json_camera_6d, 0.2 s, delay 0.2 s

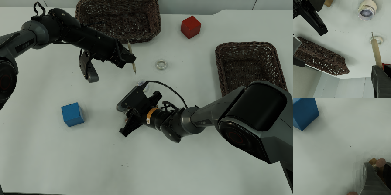R -57 34 798, -58 -15 80, 64 -70 33, 18. L -48 -115 744, 71 22 67, -44 -61 66, 8. Camera 751, -3 -45 -90
{"right": {"position": [-0.057, 0.034, 0.798], "rotation": [-0.511, -0.702, -0.496, 0.638, -0.696, 0.329], "gripper": 0.018}, "left": {"position": [-0.048, -0.115, 0.744], "rotation": [-0.552, 0.764, 0.334, -0.438, -0.606, 0.664], "gripper": 0.008}}

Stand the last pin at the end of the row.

{"right": {"position": [-0.057, 0.032, 0.798], "rotation": [-0.504, -0.705, -0.499, 0.638, -0.693, 0.335], "gripper": 0.003}, "left": {"position": [-0.049, -0.115, 0.744], "rotation": [-0.553, 0.764, 0.334, -0.439, -0.607, 0.662], "gripper": 0.000}}
